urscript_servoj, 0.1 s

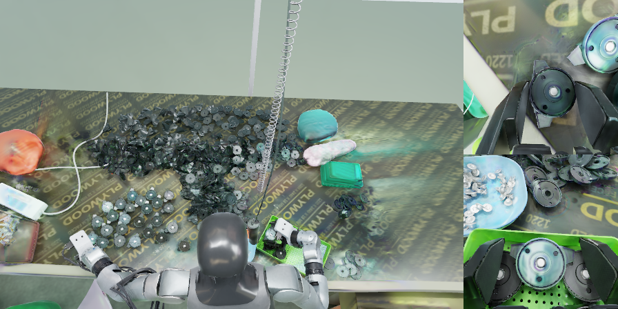R joints -4 -33 -8 -1 5 3 70, 226 -158 45, 38 75 -54, 89 -46 -1, 69. L joints -15 65 15 50 -49 41 -1, 168 531 17, 30 52 -80, 65 -72 -23, 42. Camera -143 1 1114, 57 -2 -82, -2 -100 1
servoj([-0.0731, -0.5696, -0.1350, -0.0177, 0.0889, 0.0573, 1.2229]) # right
rq_move(40) # right
servoj([-0.2533, 1.1414, 0.2624, 0.8643, -0.8485, 0.7074, -0.0148]) # left
rq_move(124) # left

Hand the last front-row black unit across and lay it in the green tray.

rq_move(42) # right
servoj([-0.1518, 1.1747, 0.3528, 0.7150, -0.9349, 0.8140, 0.0468]) # left
rq_move(255) # left
